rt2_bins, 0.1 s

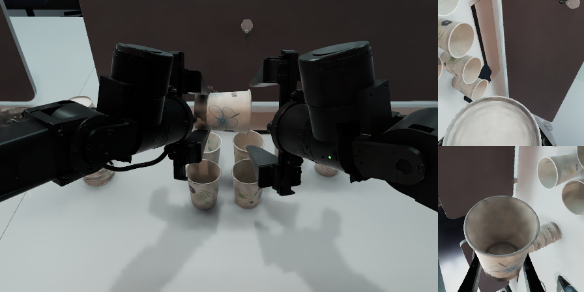R 369 -37 288, 81 41 -42, -47 1 -88, 86. L 422 32 260, 79 -43 -43, 47 -1 88, 56. Camera -34 11 583, 76 0 -65, 0 -100 0

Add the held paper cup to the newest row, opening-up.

0 132 130 126 128 128 128 1 128 128 129 128 128 128 112
